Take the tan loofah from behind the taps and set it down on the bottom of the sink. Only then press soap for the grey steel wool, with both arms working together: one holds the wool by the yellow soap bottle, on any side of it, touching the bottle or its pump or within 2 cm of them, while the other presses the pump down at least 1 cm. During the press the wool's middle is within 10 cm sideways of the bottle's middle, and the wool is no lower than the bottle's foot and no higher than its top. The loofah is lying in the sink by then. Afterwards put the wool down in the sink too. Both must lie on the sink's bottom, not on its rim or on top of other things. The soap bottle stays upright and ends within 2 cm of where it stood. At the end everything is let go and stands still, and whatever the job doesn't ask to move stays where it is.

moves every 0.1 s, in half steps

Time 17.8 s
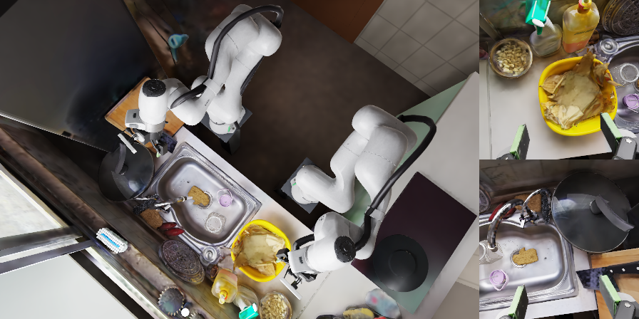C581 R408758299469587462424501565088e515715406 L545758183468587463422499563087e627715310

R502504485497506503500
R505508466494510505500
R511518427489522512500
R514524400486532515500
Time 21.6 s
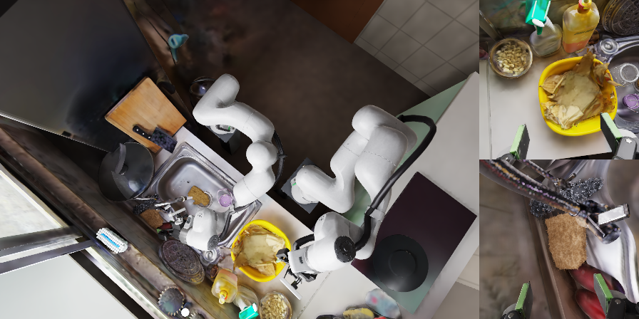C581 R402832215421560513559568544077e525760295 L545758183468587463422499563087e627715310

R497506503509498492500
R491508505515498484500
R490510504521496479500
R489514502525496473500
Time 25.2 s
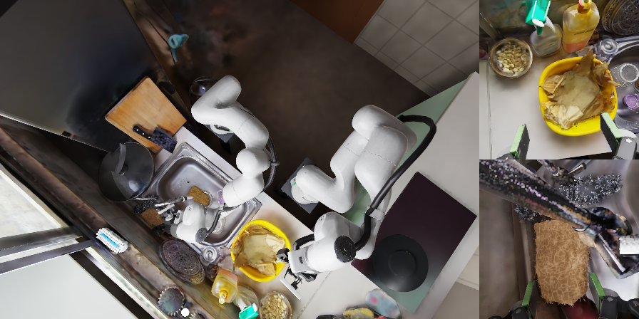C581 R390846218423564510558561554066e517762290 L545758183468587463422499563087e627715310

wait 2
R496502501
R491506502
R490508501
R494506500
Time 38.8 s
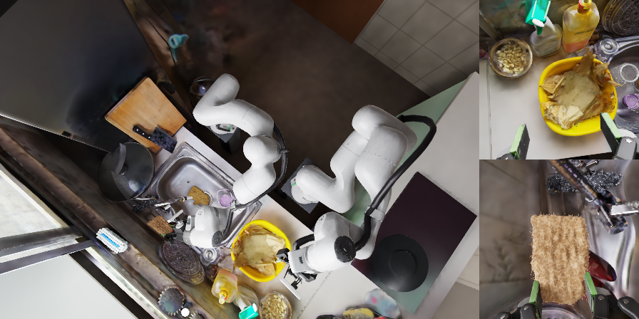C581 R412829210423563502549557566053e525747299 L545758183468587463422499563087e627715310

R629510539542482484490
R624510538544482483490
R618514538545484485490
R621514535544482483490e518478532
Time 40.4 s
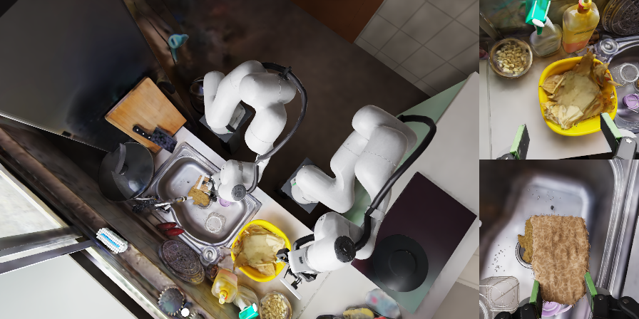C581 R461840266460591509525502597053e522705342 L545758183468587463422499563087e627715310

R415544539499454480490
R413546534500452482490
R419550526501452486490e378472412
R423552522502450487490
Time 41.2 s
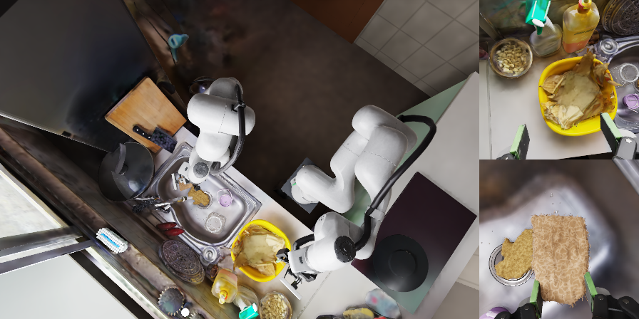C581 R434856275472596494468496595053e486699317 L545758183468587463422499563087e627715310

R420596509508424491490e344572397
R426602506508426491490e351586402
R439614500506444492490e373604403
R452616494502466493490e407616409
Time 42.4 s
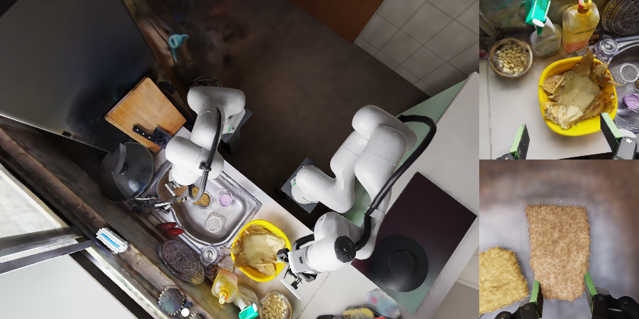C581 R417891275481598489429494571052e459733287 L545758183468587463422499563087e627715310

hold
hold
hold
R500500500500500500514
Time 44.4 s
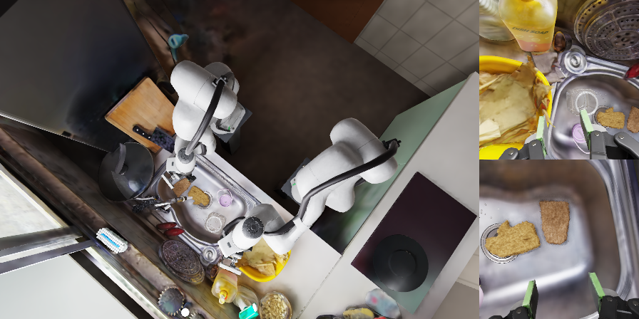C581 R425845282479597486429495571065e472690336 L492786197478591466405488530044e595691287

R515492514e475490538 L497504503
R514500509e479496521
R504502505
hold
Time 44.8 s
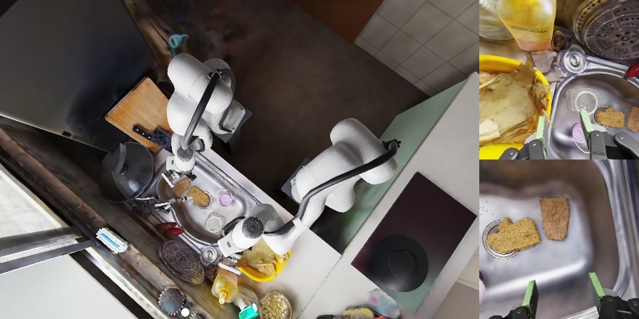C581 R427844283481597485429497571065e469689340 L491787197478592466405488530044e595691287

R507502502
R504502505
R504502505
R504502502
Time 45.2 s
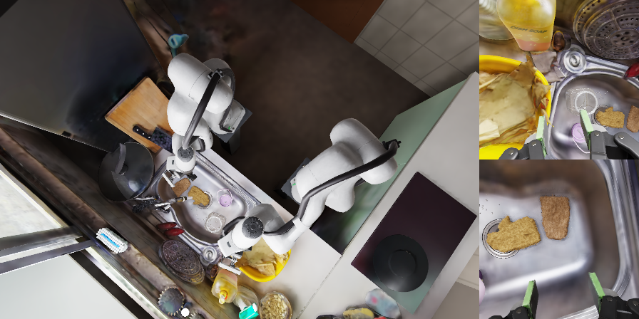C581 R427844283481597486429496571065e469689340 L491787197478592466405488530044e595691287

hold
hold
hold
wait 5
R490494498503500497500
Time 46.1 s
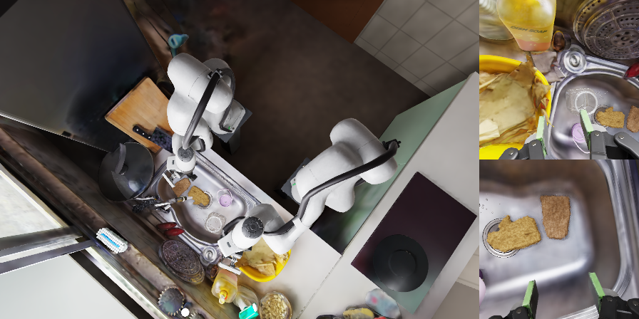C581 R427844283481597486429497571065e469689340 L491787197478592466405488530044e595691287

R480486499505502496500
R459468496509502489500 L492504515497500503500
R439452494512502484500 L482510529495502507500
R432416495510500484500e551488559 L462526563491504514500
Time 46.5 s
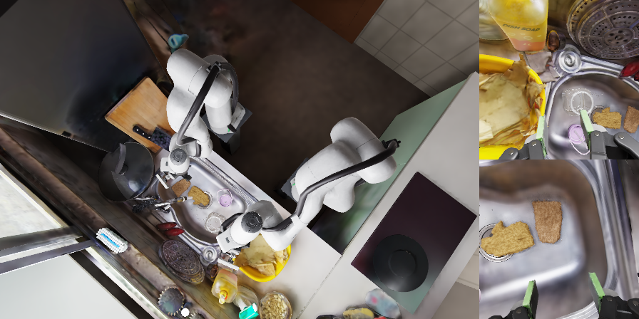C581 R419840283482598491431494572065e470688346 L488788202475590464406486531044e595692289

R435388493505498482500e563488575 L450534583487504519500
R457358490498494486500e587492597 L439542601484504522500
R474348491492492494500e596502602 L439540598483504523500
R481366503491494502500 L437540595483506523500
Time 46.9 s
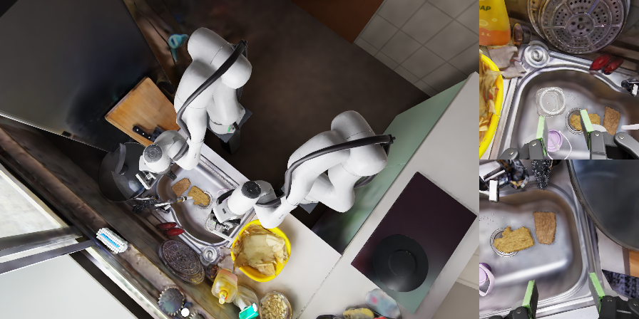C581 R409813283487599490428498570065e486688362 L475796223459580457411474537044e592695296

R478390508494496505500 L437540592483504523500
R477382501491494505500 L437540592483504523500
R480372501490494506500 L435540593482504521500
R486376505488496508500 L434540595483504523500
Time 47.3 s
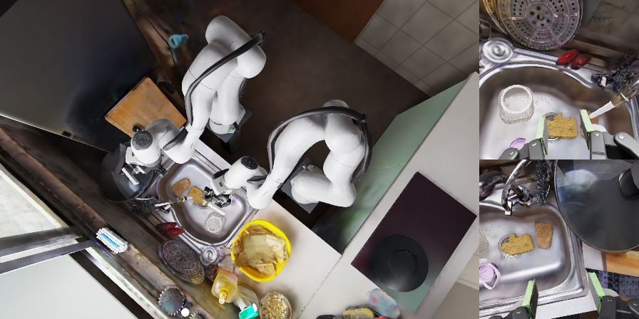C581 R404787284482597483426498567065e498692374 L461805244444567451418465544044e583707313

R484378503487496506500 L433538593484504522500
R487392501488496505500 L434540579483504517500
R490406504490496506500 L432538568483506514500
R497440500494496505500 L430538550484506512500
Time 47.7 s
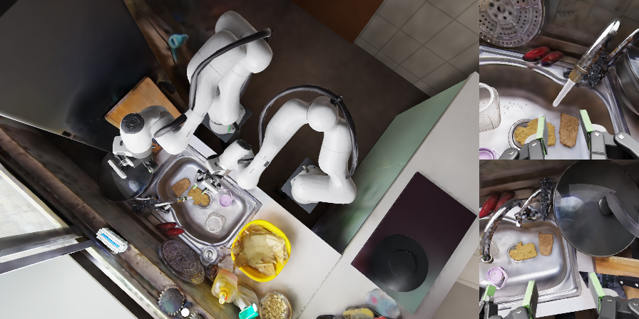C581 R400766285478594476425499566065e504695380 L447814261435553446425461553044e578730331

R500462500494496502500 L429538540484508509500
R500486497 L429538522481508503500
R502494496 L428538512482510500500
R506498495 L428536496482510497500
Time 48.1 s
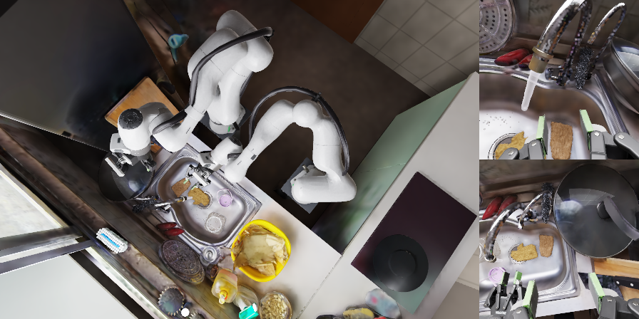C581 R400763285478594474424500565065e504696382 L433823265430545444429467562044e569750337

R505498496 L426536491482510495500
R505498496 L426538488481510493500
R503498497 L426538491481512493500
L428538491482510495500
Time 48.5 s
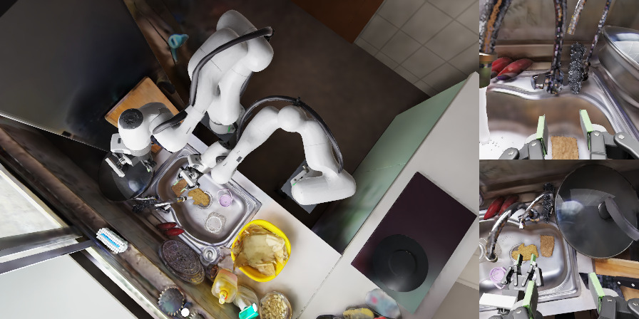C581 R400763285478594474424500565065e505696382 L418832263428542444433480571044e556763334

L427536492482510495500
L426538491481510493500
L426538491481510493500
L434532491482510495500
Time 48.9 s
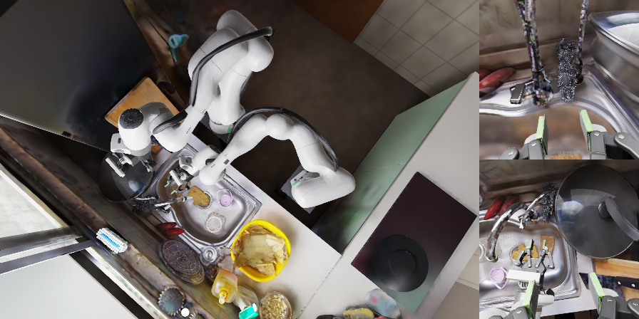C581 R400763285478594474424500565065e505696382 L403841260426538444438493578044e546775329

L442526495483510496500
L462514499489506496500
L476506500493502498500
L489496502
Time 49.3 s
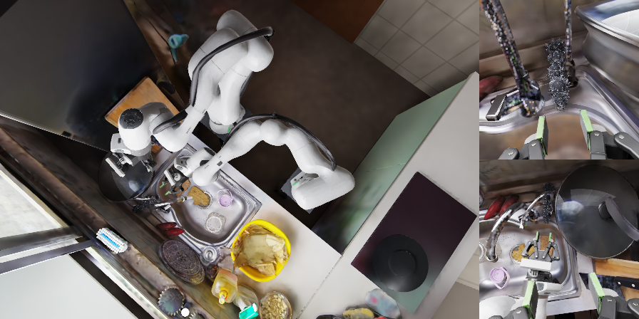C581 R400763285478594474424500565065e505696382 L396845260425537444440500580044e541781324

L496496501
L498496501
L498494501
L498494501
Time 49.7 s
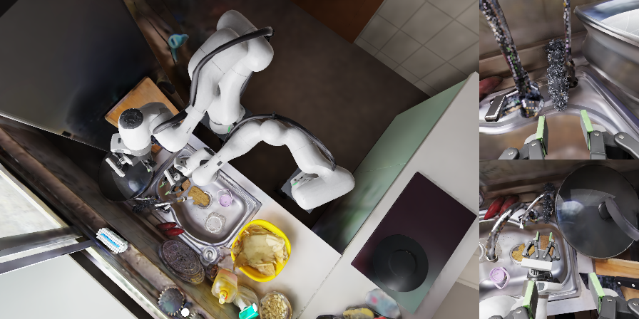C581 R400763285478594474424500565065e505696382 L396845259425536444440500580044e541782324

L498494501
L498496501
hold
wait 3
L493504495
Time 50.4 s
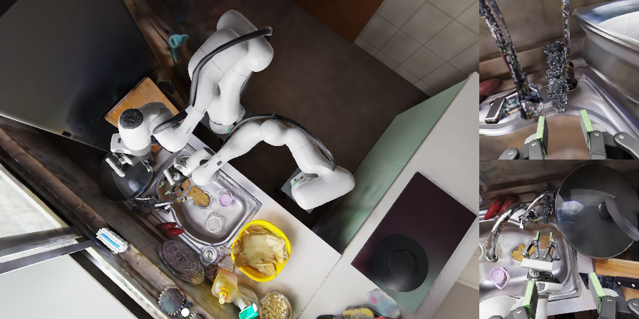C581 R400763285478594474424500565065e505696382 L396844260425536444440500580044e541782324

L487508488
L468518475500496500500
L454524463500494500500
L449526465500494500500
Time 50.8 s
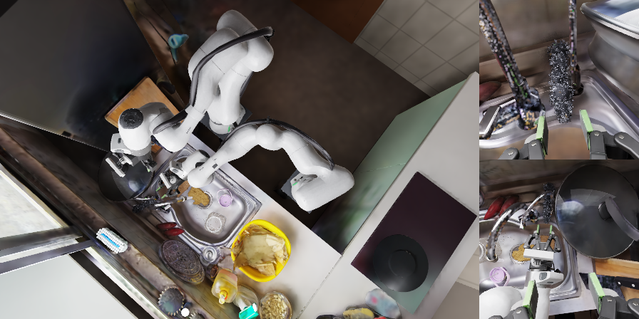C581 R400763285478594474424500565065e505696382 L390848254427535441438501578044e536785319

L454524468
L468516478
L474512483
L482506489e481492482
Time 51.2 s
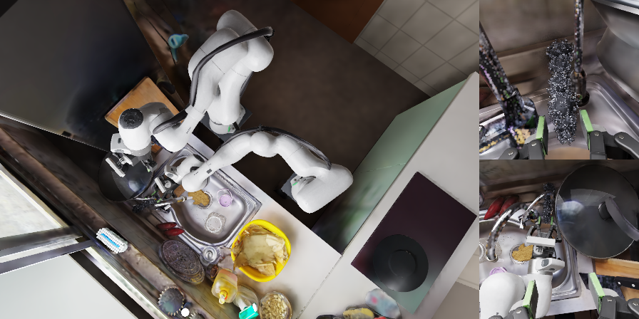C581 R400763285478594474424500565065e505696382 L384851249427535441437501578043e531789312

L488504492e484488485
L495498494
L499498496
L500504497502498499460
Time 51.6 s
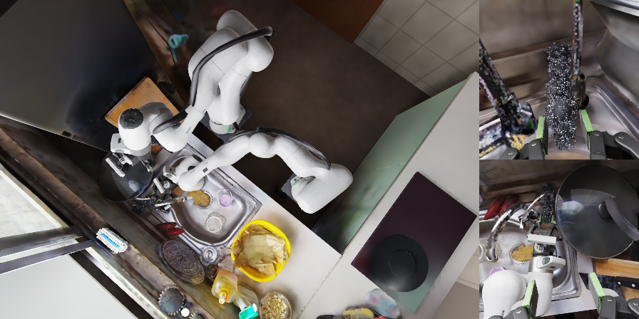C581 R400763285478594474424500565065e505696382 L382851249427535441437501578042e529787310

L499504496502498499460
L497502497502498499460
L497500500500500500469
L504498502500500500478
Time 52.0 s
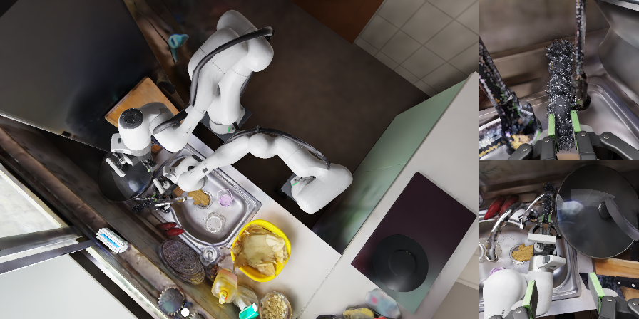C581 R400763285478594474424500565065e505696382 L382852248428536440436501577020e529787311

L510496505500500500480
L522490513500500500480
L531484518501500502480
L541482523
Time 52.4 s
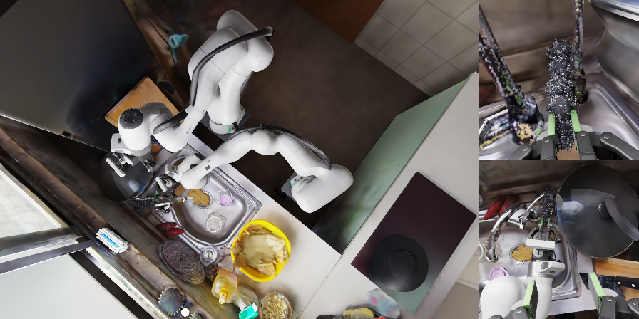C581 R400763285478594474424500565065e505696382 L386850251428535440436500577020e532785315

L548482525502496499490e531466542
L554480532502492499490e538458547
L560474541500492500490
L562474547
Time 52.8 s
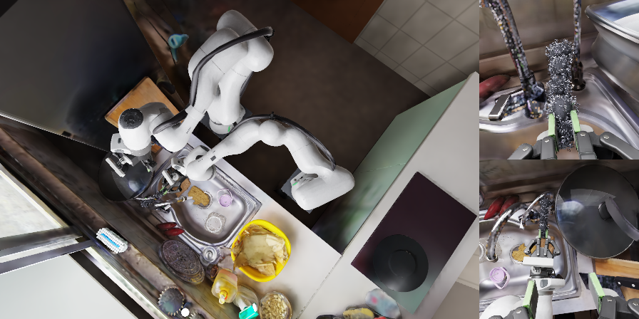C581 R400763285478594474424500565065e505696382 L397845259430535438434500575020e541779324

L563478545500496500490
L543480531
L527484522
L510498505
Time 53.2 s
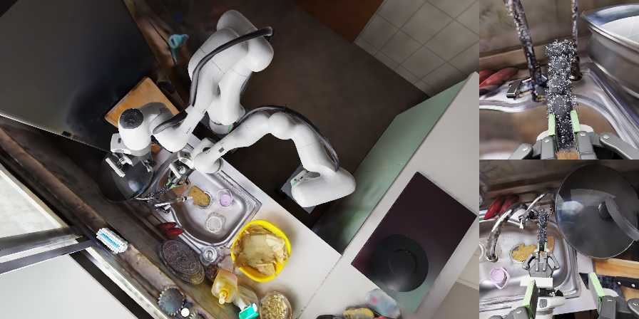C581 R400763285478594474424500565065e505696382 L405841265431535436432500573020e549775331

L504502499
hold
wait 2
L512488508504504499490
L525474513506506498490
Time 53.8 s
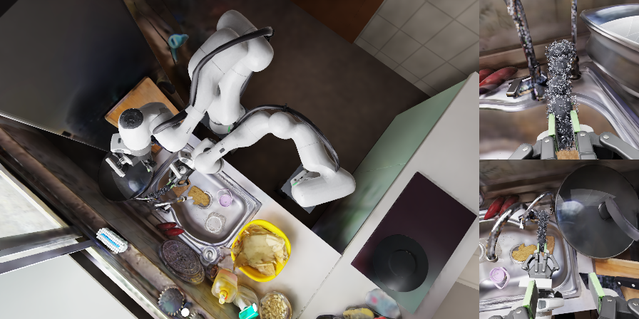C581 R400763285478594474424500565065e504696382 L406840266430536438434499575020e551772331

R504500486 L555442526512510495490
R509498471 L575422541517514496490
R518498439500496500491 L591406543520518496490
R524498415499494498491 L594406540520518496490
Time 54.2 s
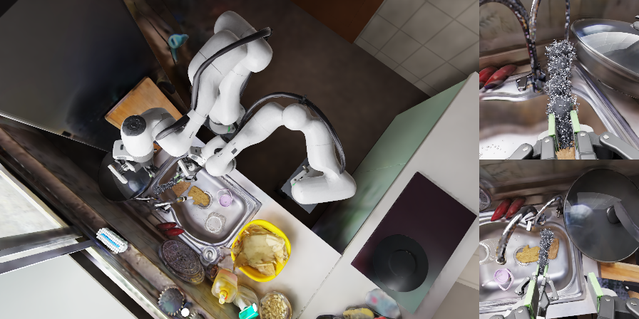C581 R404762276478594473422500563059e502694379 L421823275425545452442490581020e562750334

R527498400497494497486 L588410540520516496490
R525498401497494497493 L587410539519514494490
R527496403499494498488 L582412518517506498490
R528498401499494498493 L579416500520498501490
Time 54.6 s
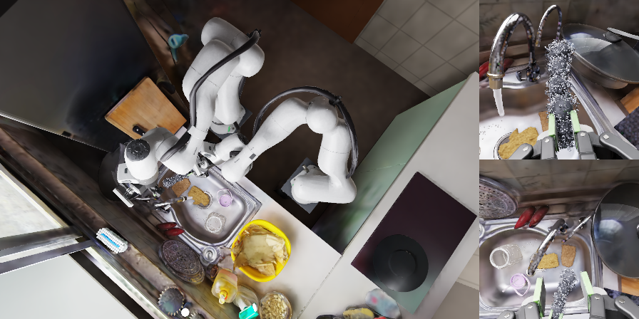C581 R410762255481593470419502559044e494690371 L438804280422552465448478582020e578725328

R530498400499494498488 L573424471518486505490
R527498400497494497493 L567426452517478507490
R527496400497494500488 L558430426515466511490
R528496401497494500493 L554438413516458512490
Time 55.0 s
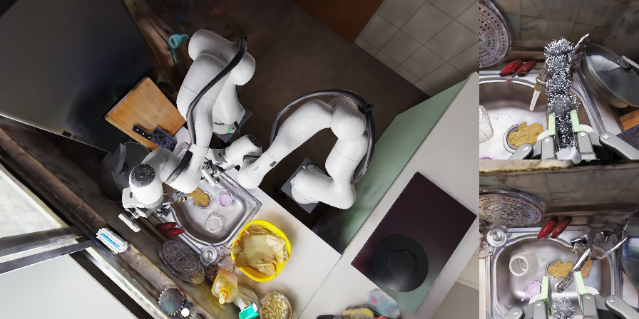C581 R416762237483593467416505555033e486688362 L450791270425552459437465570020e593714321

R528498401499494498488 L546454404512452514490
R525498401499494498494 L542464405510452515490
R524496400499494498489 L536482408506450516490
R528498401497494500493 L532494409502452514490
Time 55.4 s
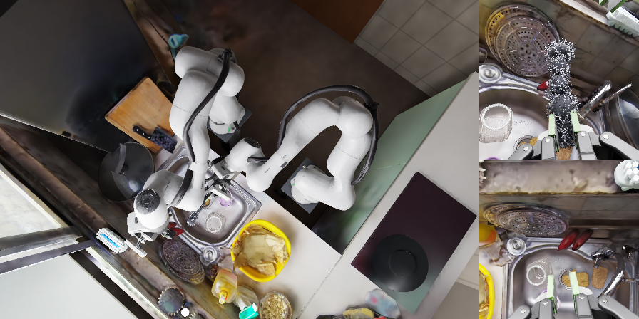C581 R424761213486592464413507549018e475688348 L460783247441549435420451536019e598721326

R529498406497494500487 L523514411496450514490
R531500407499492498493 L517526413496450514490
R536502413499490498490 L515532413493448514490
R540502418500490500500 L516530415496450514490e421584534
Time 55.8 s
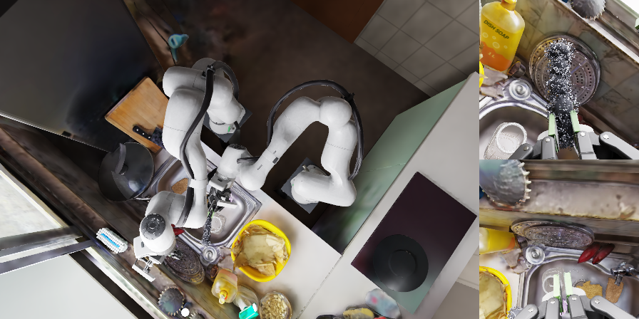C581 R432761194490592461410508543006e466691336 L465788227466542416418443505019e586736335

R545504427498488501494 L514530416495450512490e415584524
R546506428498486501500 L517532416495450512490
R549510434497484500500 L516534417495448512490
R554510437497484500500 L514532416496450514490
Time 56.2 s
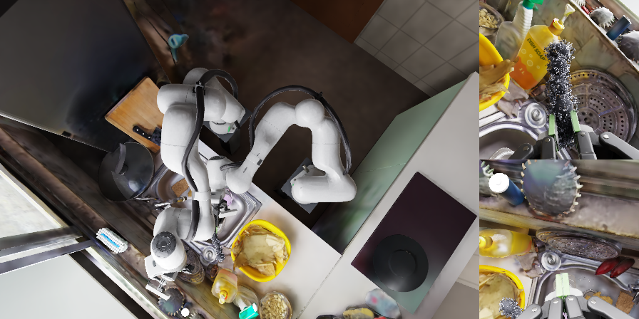C581 R444763180495591458406509532002e461695326 L470795208496537407428435477019e567750336

R559510443497482500500 L514532416496450514490
R559510446498480501500 L516534415495450512490
R558512444498480501498 L516534417495448512490
R558512444498480501498 L513534417495448512490
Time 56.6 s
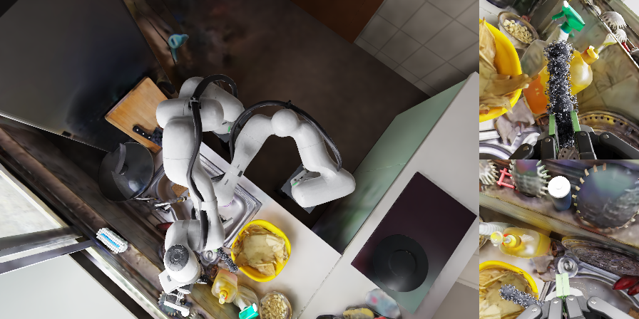C581 R458765168501590456402509517002e459700317 L476802189528534411448427455019e545759327

R559512446498480501498 L508534421496456511490
R559512449500480500498 L507532425498466510490e416506425
R559512446500480500498 L503530436500482506490e443498444
R559512446497480500498 L498526446500492500490
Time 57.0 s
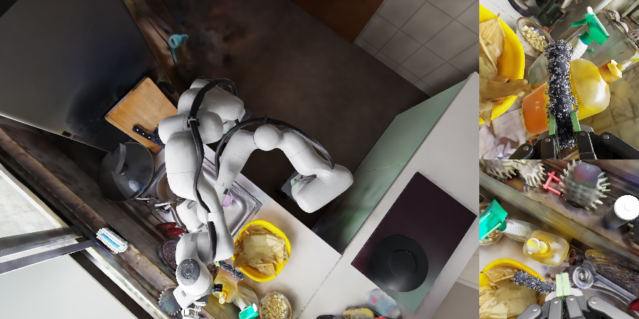C581 R472768158508589455400509501002e459708307 L477808173545536418463424447019e529763314

R552512450497482500498 L497518466
R545510458498486501498 L497514479
R526506469501490502498 L498504494
R515504481501494502498 Le500484497
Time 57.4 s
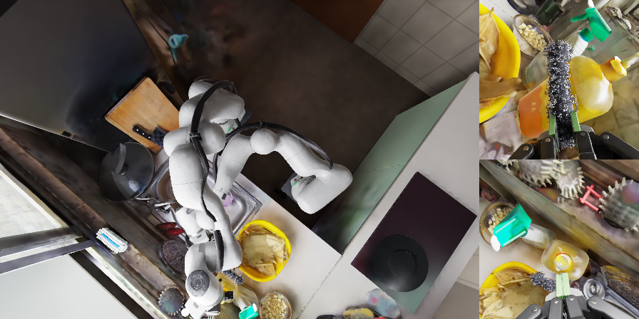C581 R482769150512589455401509491002e461715299 L477811169546535418463424447019e526764310

R499502493 Le500484497
R495502497
R496502498
R496502498
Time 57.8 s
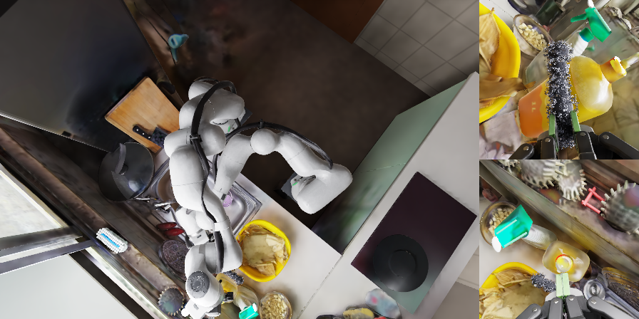C581 R482769150513589455401509490002e461716298 L477811169545535418463424447019e526762310

R496502498
R494504500
R496502498
hold
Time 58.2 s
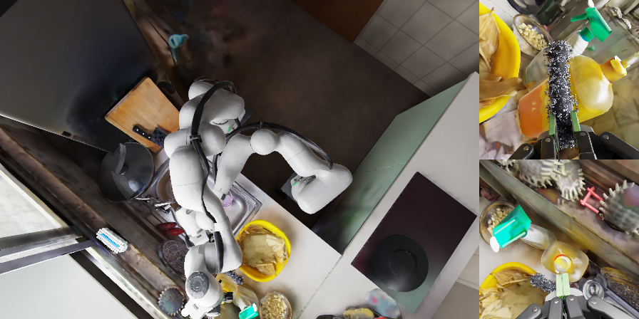C581 R481769149512589456401509490002e461716298 L477811169545535418463424447019e526762310

hold
hold
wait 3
R502506496 L496500495
R502510490 L494500490
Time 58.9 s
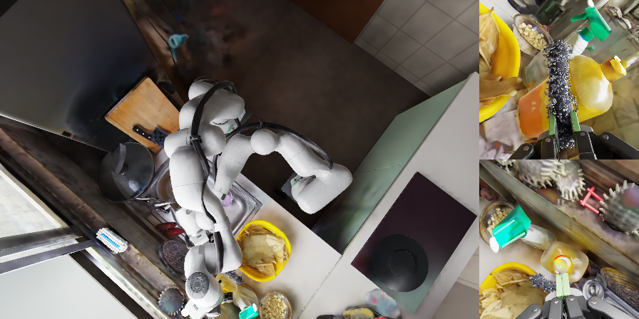C581 R482770149512589456401509490002e461717297 L477811169545535418463424447019e526762310

R506520479499500498498 L490500485501500502490
R506526471 L490500485
R505530472 L493500492
R504528478
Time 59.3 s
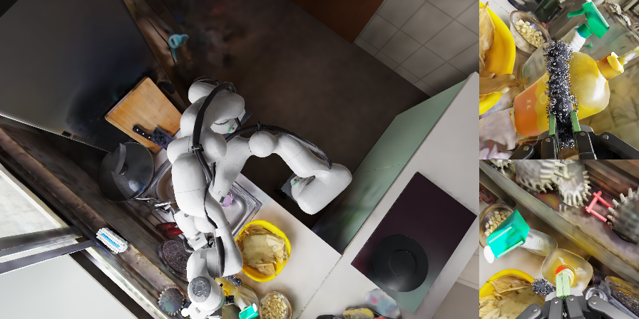C581 R483776144513589455401509490002e462722293 L475811167545536418464424447019e524762308

R502522490
R500520497
R500520500
R498522501
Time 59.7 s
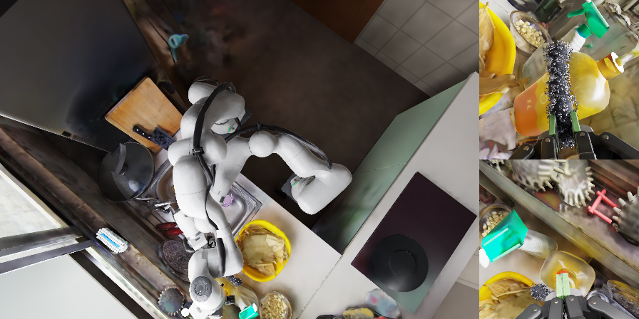C581 R483780143513588455401509490002e462724292 L475811167545536418463424447019e524762308

R498518501
R498512501
R498508501
R498506501
R498506501
R498504501
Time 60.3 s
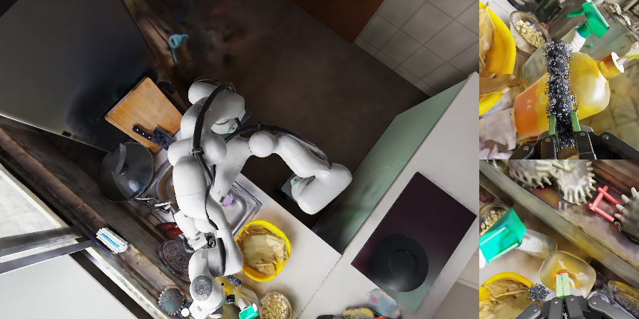C581 R483782143513588455401509490002e462724291 L475811167545536418463424447019e524762308

R498504501
hold
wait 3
R498490501
R498480501
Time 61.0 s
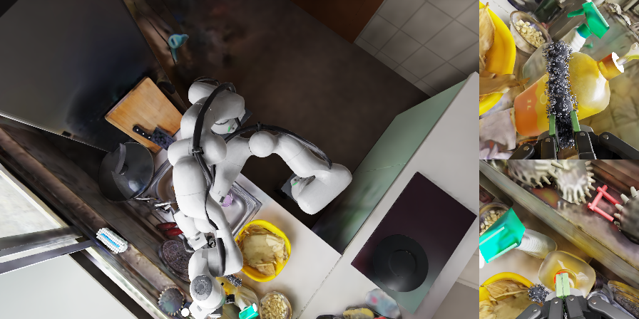C581 R483782143513588455401509490002e462724292 L475811167545536418463424447019e524762308

R498456510 L501496510
R500442516 L503492521
R496436535 L505480549
R493436546499500498498 L507472569
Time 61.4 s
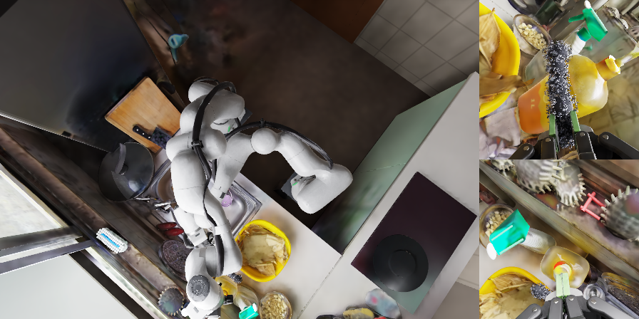C581 R481770148512589455401509491002e462718297 L475808173545536418463424447019e528760312

R483446560497504500515 L503474595508512501490
R477452562497506500515 L503482606514524501490
R477462565500508500527 L506492619521534503490
R476460564500508500517 L503498625524538503490
